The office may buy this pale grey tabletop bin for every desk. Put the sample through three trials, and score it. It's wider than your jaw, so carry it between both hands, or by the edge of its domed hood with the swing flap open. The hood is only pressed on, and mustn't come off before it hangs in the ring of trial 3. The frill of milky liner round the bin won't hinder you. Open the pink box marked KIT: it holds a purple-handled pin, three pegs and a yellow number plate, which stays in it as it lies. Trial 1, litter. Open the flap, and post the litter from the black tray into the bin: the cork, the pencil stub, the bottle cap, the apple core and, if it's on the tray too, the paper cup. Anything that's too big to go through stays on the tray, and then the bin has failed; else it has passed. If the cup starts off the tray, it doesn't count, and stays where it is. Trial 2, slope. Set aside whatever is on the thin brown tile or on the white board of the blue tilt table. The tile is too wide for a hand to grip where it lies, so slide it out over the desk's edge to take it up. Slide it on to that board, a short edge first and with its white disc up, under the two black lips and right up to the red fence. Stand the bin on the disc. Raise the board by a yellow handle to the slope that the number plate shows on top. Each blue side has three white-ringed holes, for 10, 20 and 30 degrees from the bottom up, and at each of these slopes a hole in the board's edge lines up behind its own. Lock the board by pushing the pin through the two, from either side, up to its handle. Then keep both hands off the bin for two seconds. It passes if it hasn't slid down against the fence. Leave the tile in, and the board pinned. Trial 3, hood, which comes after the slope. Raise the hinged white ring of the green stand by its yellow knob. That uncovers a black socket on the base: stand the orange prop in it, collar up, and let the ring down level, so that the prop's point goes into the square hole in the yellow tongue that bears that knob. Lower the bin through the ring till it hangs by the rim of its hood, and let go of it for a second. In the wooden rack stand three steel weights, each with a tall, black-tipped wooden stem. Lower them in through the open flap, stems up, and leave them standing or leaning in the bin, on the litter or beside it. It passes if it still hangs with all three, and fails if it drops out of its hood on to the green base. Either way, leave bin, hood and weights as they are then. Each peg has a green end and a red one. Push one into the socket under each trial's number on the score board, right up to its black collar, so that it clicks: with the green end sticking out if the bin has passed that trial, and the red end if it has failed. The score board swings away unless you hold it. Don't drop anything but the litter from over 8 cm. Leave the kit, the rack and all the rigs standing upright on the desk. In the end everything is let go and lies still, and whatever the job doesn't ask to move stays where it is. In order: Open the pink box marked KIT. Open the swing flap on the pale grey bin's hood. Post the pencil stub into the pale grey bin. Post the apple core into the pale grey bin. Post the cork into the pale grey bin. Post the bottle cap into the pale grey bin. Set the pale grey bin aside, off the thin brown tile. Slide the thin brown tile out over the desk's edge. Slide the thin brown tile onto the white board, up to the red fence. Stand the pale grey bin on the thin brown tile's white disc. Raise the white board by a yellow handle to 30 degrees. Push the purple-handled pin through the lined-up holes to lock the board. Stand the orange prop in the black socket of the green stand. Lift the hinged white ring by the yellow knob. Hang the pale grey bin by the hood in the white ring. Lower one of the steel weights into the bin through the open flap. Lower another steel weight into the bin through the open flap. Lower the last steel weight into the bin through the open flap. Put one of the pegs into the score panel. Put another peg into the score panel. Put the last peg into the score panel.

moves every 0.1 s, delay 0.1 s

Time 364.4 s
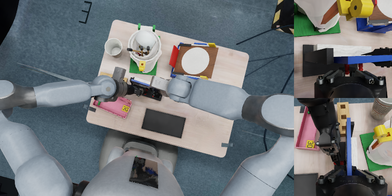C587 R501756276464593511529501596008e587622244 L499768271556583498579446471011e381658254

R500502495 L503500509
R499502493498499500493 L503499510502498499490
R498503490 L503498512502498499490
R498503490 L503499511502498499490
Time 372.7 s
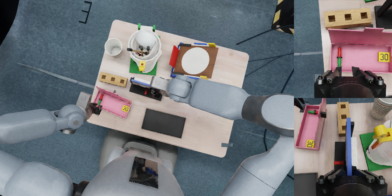C587 R502756276464593510529500596008e587622244 L437768253511598516593495464025e359637228

R500502497 L492506508503499502500
R500502497 L492506507503499502500
R500502497 L492505508503499502500
R500502497 L493505507503500502500
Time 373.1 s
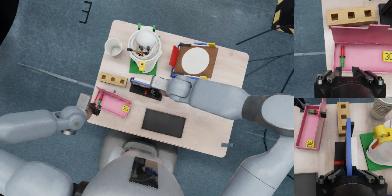C587 R502756276464593510529500596008e587622244 L435770253509598517593498464025e359638229

R500502497 L493504507503500502500
R500502497 L495502507
R500502497 L496501507
R500502497 L496500508
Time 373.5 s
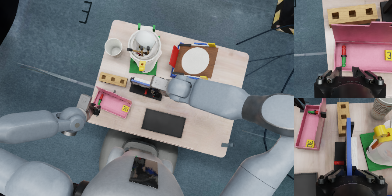C587 R502756276464593510529500596008e587622244 L434771253508598519593499463025e359639229

R500502497 L496500508
R500502497 L497500508
R500502497 L497500508
R500502497 L497500508
R500502497 L496500508
R500502497 L496500508
R500502497 L498500506
R500502497 L498499506
R500502497 L498499506
R500502497 L498499505
R500502497 L498500505
R500502497 L498499505
R500502497 L498499505
R500502497 L498500505
R500502497 L498500505
R500502497 L498499505
R500502497 L498505508500499500500
R500502497 L499511511
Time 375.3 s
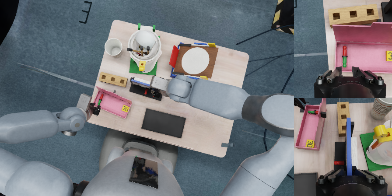C587 R502756276464593510529500596008e587622244 L434772254508598518593499464025e360640230

R500502497 L499514514500500501500
R500502497 L499514512
R500502497 L498509510
R500502497 L498508507
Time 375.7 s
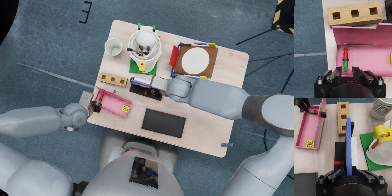C587 R502756276464593510529500596008e587622244 L434777257507598517593500463025e362643233

R500502497 L499508506
R500502497 L499508506
R500502497 L498505505
R500502497 L498505505
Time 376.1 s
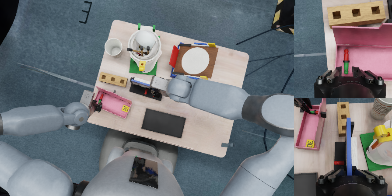C587 R502756276464593510529500596008e587622244 L434779257507598518593500464025e363644235

R500502497 L499506505
R500502497 L499506505
R500502497 L499506505
R500502497 L498504505
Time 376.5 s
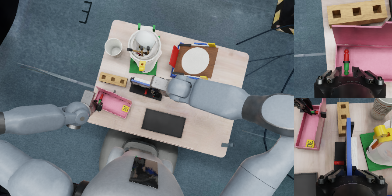C587 R502756276464593510529500596008e587622244 L434781258507598517593500464026e363645236

R500502497 L498502505
R500502497 L498500505
R500502497 L499500504501500500474
R500502497 L499500504501500500474
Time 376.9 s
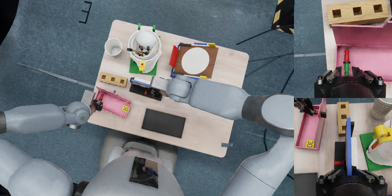C587 R502756276464593510529500596008e587622244 L434782258507598517593500464021e364646236

R500502497 L499500504501500500484
R500502497 L498500504501499500490
R500502497 L498500504501499500490
R500502497 L499500503500500500490
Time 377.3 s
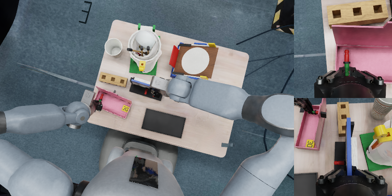C587 R502756276464593510529500596008e587622244 L434782258507598518593500464011e364646236

R500502497 L499500503
R500502497 L499500503
R500502497 L499500503
R500502497 L499500503
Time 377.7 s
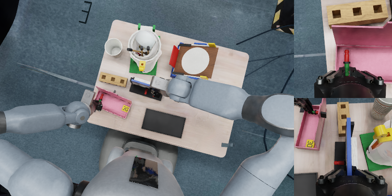C587 R502756276464593510529500596008e587622244 L434782258507598517593500463011e364646236

R500502497 L499500502
R500502497 L499500502
R500502497 L499500502
R500502497 L499500502
R500502497 L499500502
R500502497 L499500502
R500502497 L499500502
R500502497
R500502497
R500502497
R500502497
R500502497 L500492500
R500502497 L500484500
R500502497 L505472497499499499490
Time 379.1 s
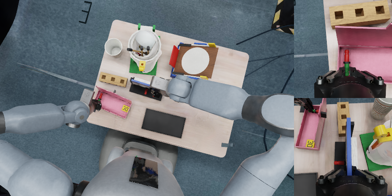C587 R502756276464593510529500596008e587622244 L433781259506598518593500464011e363645235

R500502497 L510465494496499499490
R500502497 L519459489493499498490
R500502497 L528455486490498498490
R500502497 L535454485491498500490
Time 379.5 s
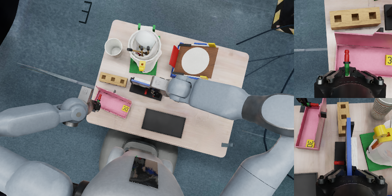C587 R502756276464593510529500596008e587622244 L437765254506600507595496468011e361640233

R500502497 L539455488494498501490
R500502497 L546461491497500500490
R500502497 L549465498499501500490
R500502497 L545476504
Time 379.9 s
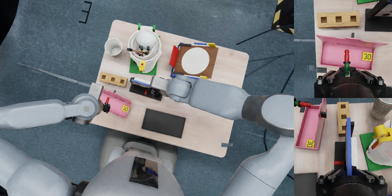C587 R502756276464593510529500596008e587622244 L453750252503600500596497472011e367642242

R500502497 L539485510
R500502497 L534490510
R500502497 L534496514
R500502497 L533502516
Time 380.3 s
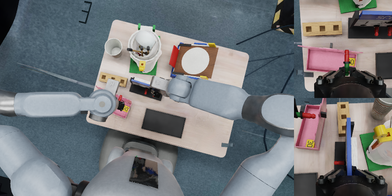C587 R502756276464593510529500596008e587622244 L468745256504600500595496470011e378648255

R500502497 L532504517
R500502497 L529511517
R500502497 L526518517e530506521
R500502497 L520518513e525503517
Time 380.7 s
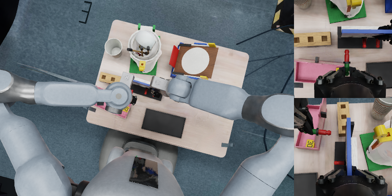C587 R502756276464593510529500596008e587622244 L479749262504600500595496470011e388652263

R500502497 L512520509
R500502497 L507524505501500500490
R500502497 L503518500
R500502497 L501515498501500500490
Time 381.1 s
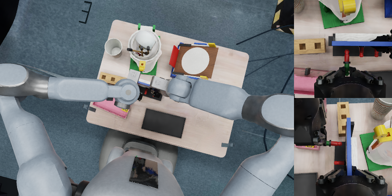C587 R502756276464593510529500596008e587622244 L484758265504600501596497471011e395654267

R500502497 L501515499
R500502497 L499517496501500500490
R500502497 L500509497e503499502
R500502497 L501507497502501499490e502498502
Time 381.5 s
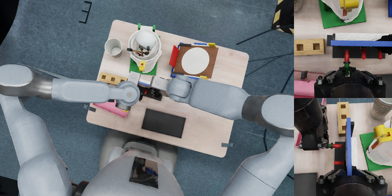C587 R502756276464593510529500596008e587622244 L484762266504600504596497471011e396657267

R500502497 L502506500504501498490
R500502497 L501507497504501498490
R500502497 L501506494
R500502497 L501505495503501499490
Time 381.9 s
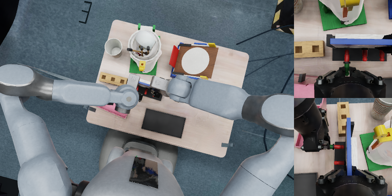C587 R502756276464593510529500596008e587622244 L484766267506599509596497471011e396657267

R500502497 L502505499505500498490
R500502497 L502506495505501498490
R500502497 L502505495505501498490
R500502497 L501502494
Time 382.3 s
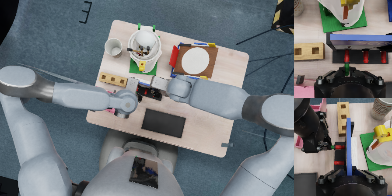C587 R502756276464593510529500596008e587622244 L484768268508598518596498471011e396659266

R500502497 L501500494
R500502497 L502499497
R500502497 L502499497
R500502497 L502499497
R500502497 L502499497
R500502497 L502499497
R500502497 L502499497
R500502497 L501499497
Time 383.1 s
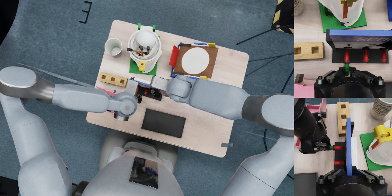C587 R502756276464593510529500596008e587622244 L484768267508598518595497470011e396659266

R500502497 L501500498
R500502497
R500502497
R500502497
R500502497 L501500502
R500502497 L501500504
R500502497 L502500507
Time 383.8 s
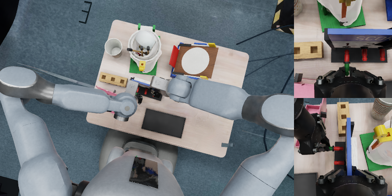C587 R502756276464593510529500596008e587622244 L485768267509598518595497470011e396659266

R500502497 L502499509
R500502497 L503499509
R500502497 L502500508
R499502496 L502499508501500503490
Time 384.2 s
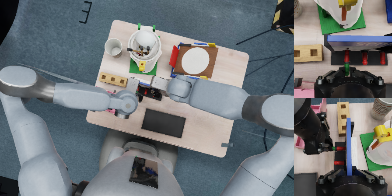C587 R502756276464593510529500596008e587622244 L485768269509598517595497470011e397659267

R499502496 L502499509502500505490
R499502495 L503499511503499509490
R499502493 L503498512504498513490
R498502492498500500493 L504498513505497510490
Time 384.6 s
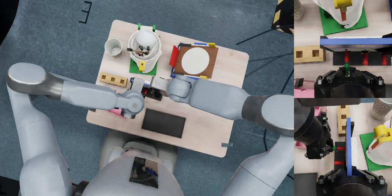C587 R502756276464593511529500596008e587622244 L485768270495598519595511470011e404660270

R498503491 L504499514506497504490e524493512
R498503491 L504499513504499496490e500485506
R497503491498499501493 L502499509501502490490
R497503491 L502499507499503488490
